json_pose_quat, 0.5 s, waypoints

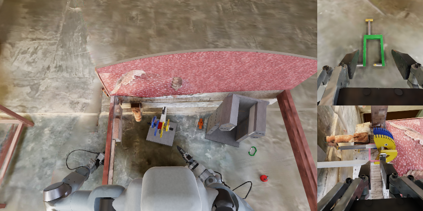R 286 -99 354, 76 65 -1, 1 1 100, 19. L 307 420 19, 57 -41 -71, -59 -81 -1, 59. Camera 53 30 1549, 40 -1 -91, -1 -100 0
{"right": {"position": [0.286, -0.099, 0.354], "rotation": [0.295, 0.300, 0.645, 0.638], "gripper": 0.019}, "left": {"position": [0.307, 0.420, 0.019], "rotation": [0.115, 0.878, -0.289, 0.364], "gripper": 0.059}}

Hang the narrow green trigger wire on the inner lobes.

{"right": {"rotation": [0.295, 0.300, 0.645, 0.637], "gripper": 0.020}, "left": {"position": [0.316, 0.417, 0.010], "rotation": [0.114, 0.878, -0.286, 0.367], "gripper": 0.060}}
